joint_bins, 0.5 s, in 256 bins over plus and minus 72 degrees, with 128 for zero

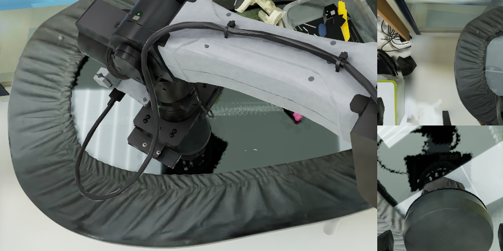R joints 54 128 110 -75 0 -1, 251 32 61, -2 -4 -100, 82 -58 0, 91. L joints 14 78 99 -83 6 11, 282 360 306, 49 0 -87, 2 -100 1, 98. Camera -2 0 700, 37 4 -93, -7 -100 -7

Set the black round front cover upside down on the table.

128 128 126 130 128 128 235 128 128 128 128 128 128 255
